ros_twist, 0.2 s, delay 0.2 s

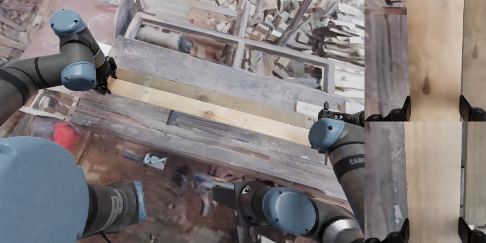R 222 -527 99, 2 -1 -100, 95 -31 3, 67. L 478 264 93, 2 -2 -100, 95 -31 3, 66. Camera 84 9 750, 32 -4 -94, -4 -100 3

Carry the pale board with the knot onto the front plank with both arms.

right_twist: {linear: {x: -0.173, y: -0.023, z: -0.030}, angular: {x: -0.01, y: -0.01, z: 0.01}}
right_gripper: {position: 0.048}
left_twist: {linear: {x: -0.181, y: -0.023, z: -0.028}, angular: {x: 0.00, y: -0.03, z: 0.01}}
left_gripper: {position: 0.048}
